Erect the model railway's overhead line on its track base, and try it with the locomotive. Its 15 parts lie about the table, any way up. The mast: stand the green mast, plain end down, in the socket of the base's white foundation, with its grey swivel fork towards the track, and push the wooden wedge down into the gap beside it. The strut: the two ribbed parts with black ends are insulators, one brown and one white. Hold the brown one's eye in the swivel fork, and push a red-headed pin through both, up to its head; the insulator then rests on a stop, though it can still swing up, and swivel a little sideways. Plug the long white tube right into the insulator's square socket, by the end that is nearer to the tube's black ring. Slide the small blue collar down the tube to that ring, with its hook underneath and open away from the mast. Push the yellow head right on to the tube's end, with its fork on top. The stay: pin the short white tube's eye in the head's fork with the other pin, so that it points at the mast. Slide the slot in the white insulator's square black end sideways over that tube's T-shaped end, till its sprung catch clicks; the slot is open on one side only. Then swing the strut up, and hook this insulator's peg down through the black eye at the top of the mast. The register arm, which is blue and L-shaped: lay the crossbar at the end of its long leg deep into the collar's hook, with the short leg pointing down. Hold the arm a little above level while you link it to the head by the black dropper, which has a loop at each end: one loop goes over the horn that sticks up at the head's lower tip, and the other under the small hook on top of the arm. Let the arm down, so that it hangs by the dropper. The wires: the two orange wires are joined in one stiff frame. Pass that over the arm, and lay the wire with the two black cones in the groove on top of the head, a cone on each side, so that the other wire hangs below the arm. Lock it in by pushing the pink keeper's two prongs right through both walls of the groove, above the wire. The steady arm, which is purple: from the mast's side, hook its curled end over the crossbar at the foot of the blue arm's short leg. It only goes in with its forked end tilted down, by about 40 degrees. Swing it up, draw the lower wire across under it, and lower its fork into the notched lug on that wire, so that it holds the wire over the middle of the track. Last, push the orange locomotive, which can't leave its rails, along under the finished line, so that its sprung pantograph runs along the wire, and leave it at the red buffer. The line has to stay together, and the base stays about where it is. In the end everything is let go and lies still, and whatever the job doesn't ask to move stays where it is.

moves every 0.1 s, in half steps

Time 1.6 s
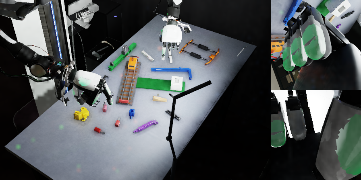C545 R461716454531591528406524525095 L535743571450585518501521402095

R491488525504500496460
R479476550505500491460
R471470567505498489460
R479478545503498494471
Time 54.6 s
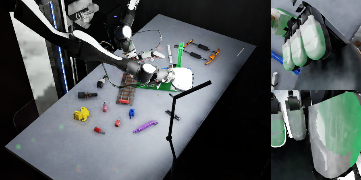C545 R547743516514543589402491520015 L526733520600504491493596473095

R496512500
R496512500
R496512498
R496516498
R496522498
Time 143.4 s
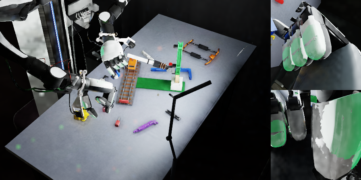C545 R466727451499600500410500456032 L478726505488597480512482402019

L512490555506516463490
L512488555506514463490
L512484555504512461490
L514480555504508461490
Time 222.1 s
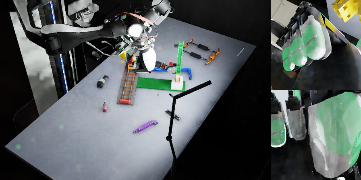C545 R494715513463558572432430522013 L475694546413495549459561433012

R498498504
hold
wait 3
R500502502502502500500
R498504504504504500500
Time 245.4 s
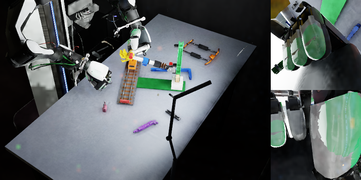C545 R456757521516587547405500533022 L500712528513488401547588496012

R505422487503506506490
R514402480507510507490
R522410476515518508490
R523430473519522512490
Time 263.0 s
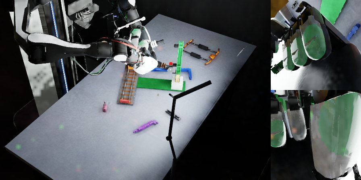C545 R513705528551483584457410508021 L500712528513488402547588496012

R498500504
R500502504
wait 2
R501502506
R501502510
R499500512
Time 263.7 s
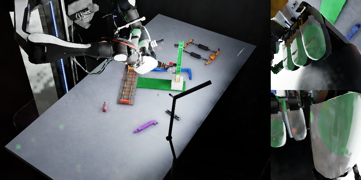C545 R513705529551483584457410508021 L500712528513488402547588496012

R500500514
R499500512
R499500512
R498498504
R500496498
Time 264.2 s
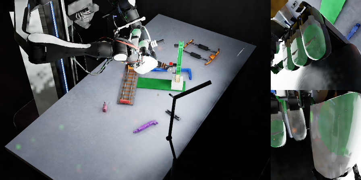C545 R514705529551483584457410508021 L500712528513488402547588496012

R500496496
R499498492
R499498486
R500498484
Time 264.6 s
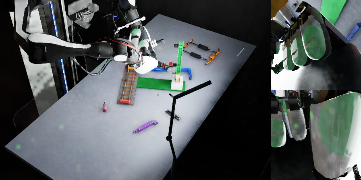C545 R513705528550482585457410507021 L500712528512488402548588495012

R500498482
R502498480
R502500482
R502498484 L502502502
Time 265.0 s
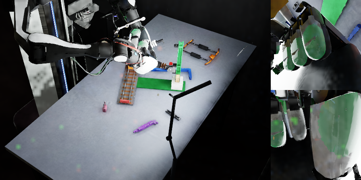C545 R513705528549482585457410506021 L500712528512488401547588495012

R502498484
R502498484
R502498484
R500500486
R501500488
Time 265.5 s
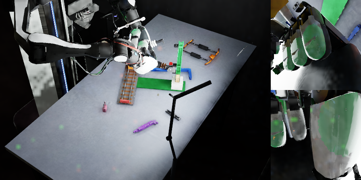C545 R513705528549482585457410506021 L500712528512488401547588495012

R501500490
R501500492
R503500492
R503500494
R501500494
R502500496
hold
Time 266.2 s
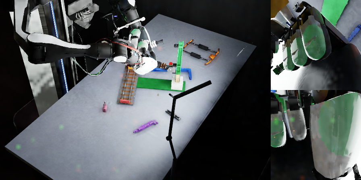C545 R513705527550482585457410506021 L500712527512488401547588495012

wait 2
R501500508
R501502514
R500502520
R499502524
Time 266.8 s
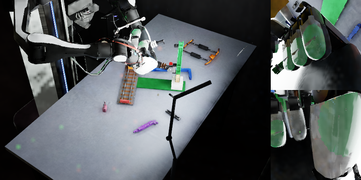C545 R513705527551483584457410508021 L500712528513488402547588495012

R498502522
R496502523
R496502523 L496500498
R496502523
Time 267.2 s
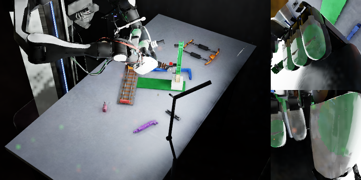C545 R514705528552483584457410508021 L501712528513488402547588496012

R496502523
R496500517
R495500511
R495500509
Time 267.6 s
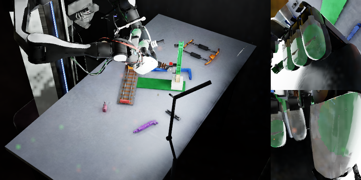C545 R514705528551483584457410508021 L501712528513488402547588495012

R497500508
R497500510
R497502510
R497502510
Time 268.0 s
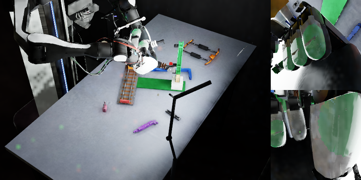C545 R514705528551482584457410507021 L501712528513488402548588495012

R497502510
R497500510
R497500508
R497500508
R499500506
R499500506
R498500504
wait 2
L500500500500500500521
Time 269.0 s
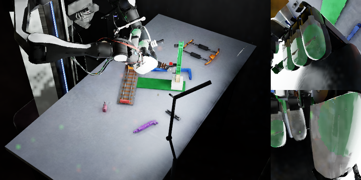C545 R513705528551482584457410507021 L500712528513488402547588495012

L500500500500500500521
L500500500500500500515
L500500500500500500510
L500500500500500500507
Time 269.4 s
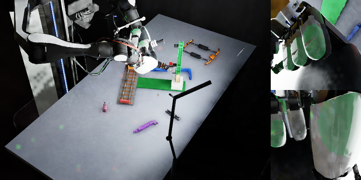C545 R513705528551482584457410507021 L500712528513488402547588495021

L500500500500500500506
L500500500500500500505
hold
L507496511
L516494520
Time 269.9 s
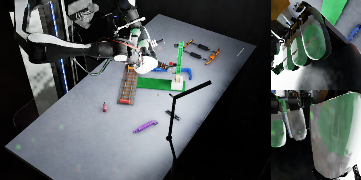C545 R513705528551482584457410507021 L500712528511488401547588494022

L528490533
L538486540
R504496504502506500490 L555484548503496490500
R509492505502512502490 L572486555506498479500
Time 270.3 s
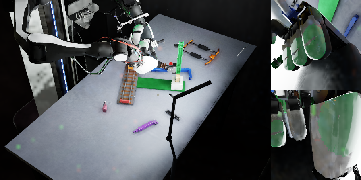C545 R514705529553482583458410508021 L504710534508489401549587494022

R507490507502510500490 L567490545506496479500
R509488507504510500490 L567492539507498473500
R513486505504514502490 L560496536508504465500
R514486502504516502490 L560498534512506463500
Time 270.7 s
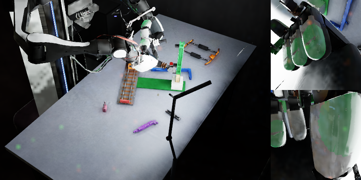C545 R516704529561482577461409510021 L515709541504492400565576497022

R515484504506514499490 L560500534516508460500
R515484504504508504490 L559498528514506462500
R516482502503504506490 L555500526516508462500
R520482500503502508490 L551500523516508462500
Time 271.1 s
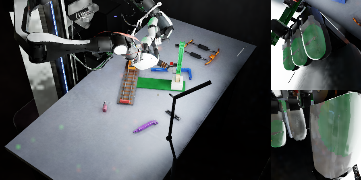C545 R518701529565483574465407510021 L524709546497502400582558498022

R520484500505500510490 L548500519516508462500
R520486498505500510490 L544500515516510462500
R522486498503502510490 L543498511516510464500
R522486498503502512490 L539498508516512464500
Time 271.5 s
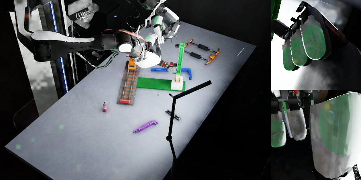C545 R521699529567486573471405508021 L532709549492514401593536497022

R522488498503500512490 L537496504514512464500
R522488498503500512490 L530496499514514464500
R524488497503502514490 L528496497514514464500
R524488497504502516490 L524496497516514464500
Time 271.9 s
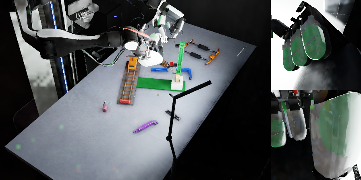C545 R524697528568491573480402506021 L538708549487527404599513490022

R524488497504500516490 L522496498516514466500
R516492498503500508490 L520494496516514466500
R510496501 L520494496516514466500
R504500502 L512496497510508479500
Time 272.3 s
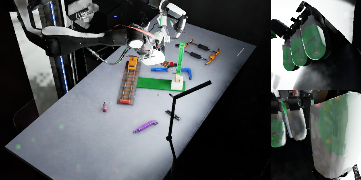C545 R527696528568493573485401505021 L541707548485540410598493481022

L512496497512508481500
L514494499515510472500
L512490497508508481500
L510492499510508479500
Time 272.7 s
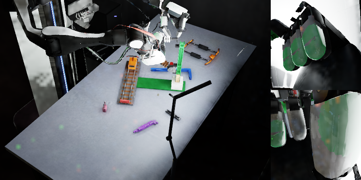C545 R527696528568493573485401505021 L542706548487550414595482474022

L512492501515508474500
L510492499510506481500
L504492496501502494500
L502496498
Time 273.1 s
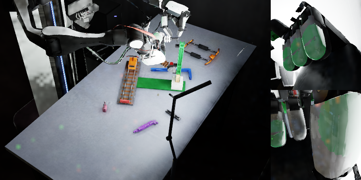C545 R527696528568493573485401504021 L544706548489556418592474470022

L502496498
hold
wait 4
R502502498503494506490
R502506496505490510490
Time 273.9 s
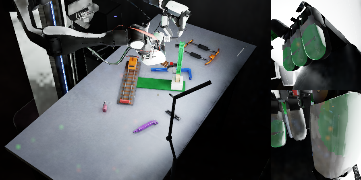C545 R527696528566493575486401503021 L544705548489556418592474470023

R505508491507488511490
R505508491507488511490
R507506493503494508490
R506504497
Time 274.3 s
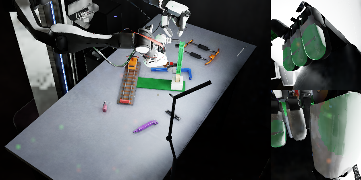C545 R527697527562493579491400498021 L544705548489556418592474470023

hold
hold
hold
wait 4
R499502494500498502490
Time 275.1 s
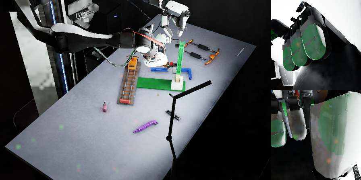C545 R527697527561494579492400498021 L544705548489556418592474470023

R499504492502494502490
R501502494
R504502496
R500504500500500504490
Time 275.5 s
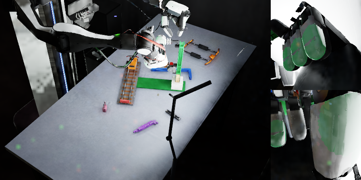C545 R527698526559494580493400498021 L544705548489556418592474470023

R500506502501500508490
R500508502501500510490
R500512502501500512490
R500510502501500508490
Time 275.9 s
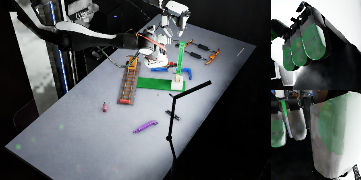C545 R528697526560495580497400496021 L544705548489556418592474470023

R500508502
R498508502
R496508502
R496508500
R496508500
R496508500
R498508500
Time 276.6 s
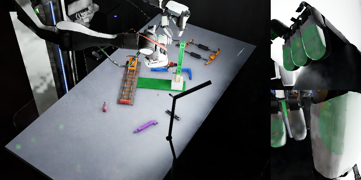C545 R528697526560495580498400495021 L544705548489556418592474470023

R498508500
R498506500
R498506500
R498506500
R498506500
R498504498
R498504498
R498504498
R498504498
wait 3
R498498500
R498492502
R496492504
R496492504
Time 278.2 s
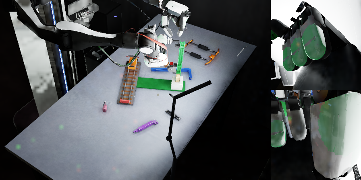C545 R528697526560496580498400496021 L544705548489556418592474470023

R496496504
R496498504
R498500504
R498504504
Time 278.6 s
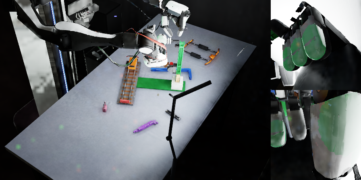C545 R528697526560496580498400496021 L544705548489556418592474470023

R498502502
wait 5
R498494502
R498488502
R498482502
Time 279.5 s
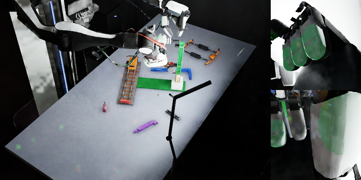C545 R527697526560496580498400496021 L544705548489556418592474470023

R500478500
R500480502
R502480502
R502480502
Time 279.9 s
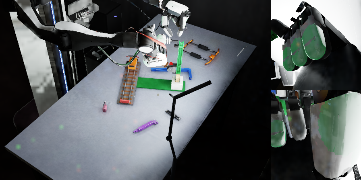C545 R527697526560497580499400497021 L544705548489556418592474470023

R504480502
R504480502
R504480502
R504482502
R504484502
R502490502
R502492502
R502492502
R502494500
R502494502
R502494502
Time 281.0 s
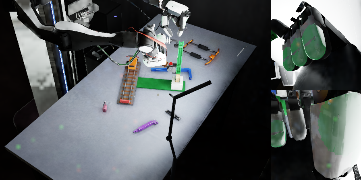C545 R526697526560498580500400497021 L544705548489556418592474470023

R502496500
hold
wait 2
R496500500
R494502501
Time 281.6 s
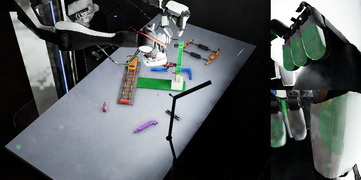C545 R526696527560497580499400497021 L544705548489556418592474470023

R494506501
R494508501
R496512500
R498514500
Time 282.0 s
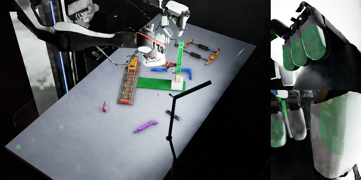C545 R526697527559497580499400496021 L544705548489556418592474470023

R500514498
R500516498
R502518496
R502518498
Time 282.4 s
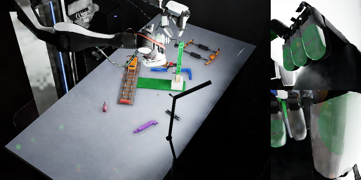C545 R526697527559495580498400495021 L544705548489556418592474470023

R502516496
R500514498
R498514498
R498514498
R500512496
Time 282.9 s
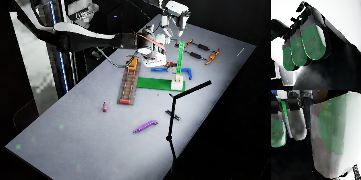C545 R526697527559494580498400495021 L544705548489556418592474470023

R498514496
R498512496
R498510498
R498510498
R498510498
R498508496
R498508498
R498508498
R500508498
R500506498
R498506500
R498506500
R498506500
R498504498
R498504500
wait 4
R500496498
R500488498
R500482496
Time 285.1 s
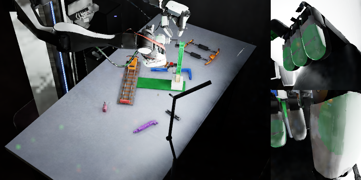C545 R526698527560496580498400496021 L544705548489556418592474470023

R500478496
R501482494
R503484490
R505484491
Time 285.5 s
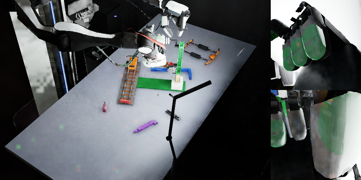C545 R526698526559497581499400497021 L544705548489556418592474470023

R505484493
R504484496
R504484496
R504484496
R504484496
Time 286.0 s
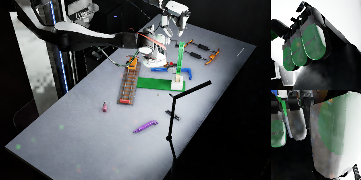C545 R526697526559497581499400497021 L544705548489556418592474470023

R504486496
R502486498
R502488502
R503488506
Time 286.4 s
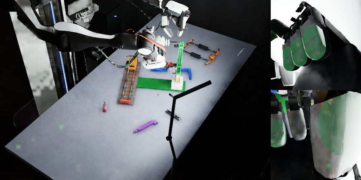C545 R526698524560498580500400498021 L544705548489556418592474470023

R505488508
R503490508
R503492508
R503494506
R502494504
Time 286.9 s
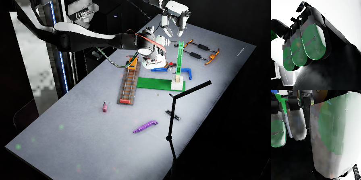C545 R526698525560498580500400497021 L544705548489556418592474470023

R500496504
R500496504
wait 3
R500504500
R500508498
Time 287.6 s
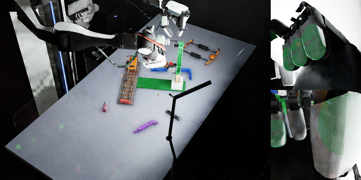C545 R526697525560497580499400497021 L544705548489556418592474470023

R498512498
R498514498
R500514498
R500516500
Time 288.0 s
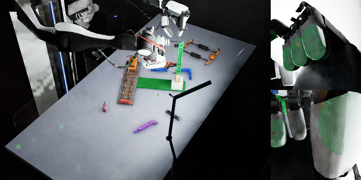C545 R526698525560496580499400496021 L544705548489556418592474470023

R500518498
R500518498
R500516498
R500512498
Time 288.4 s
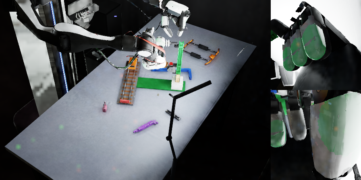C545 R526700525560496580499400496021 L544705548489556418592474470023

R500508496
R500508498
R500508500
R500508498
R500504498
